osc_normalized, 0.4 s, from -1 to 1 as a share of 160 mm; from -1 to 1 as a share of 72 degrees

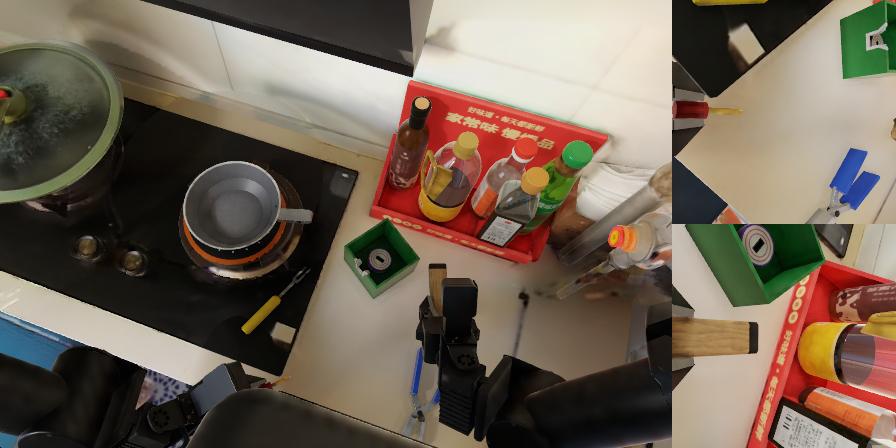R 384 -82 62, 68 17 -72, 32 -95 7, 30. L 152 157 53, 46 -44 -77, -67 -74 2, 14. Camera 148 22 886, 36 13 -93, 34 -94 0

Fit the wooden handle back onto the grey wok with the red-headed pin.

[0.308, 0.126, 0.327, -0.150, -0.006, 0.244, 1.00, 0.468, -0.054, 0.202, -0.068, -0.031, 0.277, 1.00]
